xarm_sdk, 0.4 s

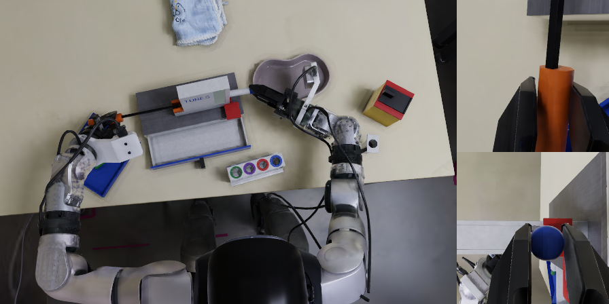R 372 -41 82, 52 85 -6, 0 -7 -100, 16. L 331 260 74, 69 -29 -66, -71 -10 -70, 18. Camera 114 31 921, 15 -1 -99, -7 -100 0
right.set_servo_cartesian([371.7, -41.1, 81.8, -93.3, -2.2, -31.5])
right.set_gripper_position(172)
left.set_servo_cartesian([331.0, 259.9, 74.4, -133.3, -15.8, -98.3])
left.set_gripper_position(189)

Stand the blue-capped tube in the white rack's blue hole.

right.set_servo_cartesian([375.0, -58.4, 81.3, -92.7, -1.6, -31.4])
right.set_gripper_position(0)
left.set_servo_cartesian([331.0, 259.8, 74.3, -133.4, -15.7, -98.2])
left.set_gripper_position(0)
